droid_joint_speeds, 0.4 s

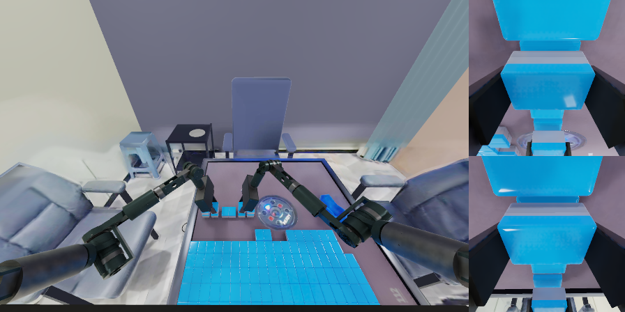R joints -42 96 56 -46 36 82 117, 599 -38 65, 0 29 -96, -100 0 0, 51. L joints -126 -94 137 -68 -35 83 -136, 596 107 64, 0 -29 -96, 100 2 0, 51. Torso joints 84. Base. Camera 101 -2 769, 80 0 -61, 0 -100 0

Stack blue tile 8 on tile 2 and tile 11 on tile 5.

[-0.02, 0.01, 0.00, 0.06, -0.01, -0.06, -0.03, 0.43, 0.00, 0.00, 0.01, 0.07, 0.00, -0.06, 0.04, 0.43, 0.000, 0.000, 0.000, 0.000]
